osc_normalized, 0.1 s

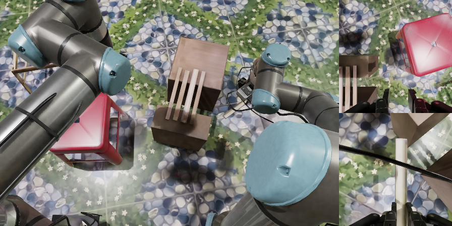R 525 -313 274, 0 -1 -100, 79 61 0, 17. L 503 178 523, 0 1 -100, 22 98 1, 34. Camera 124 -25 1156, 36 2 -93, 3 -100 -1

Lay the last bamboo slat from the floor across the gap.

[-0.002, 0.134, 0.014, 0.001, -0.004, 0.151, 1.00, 0.000, 0.000, 0.000, 0.000, 0.000, 0.000, 0.23]
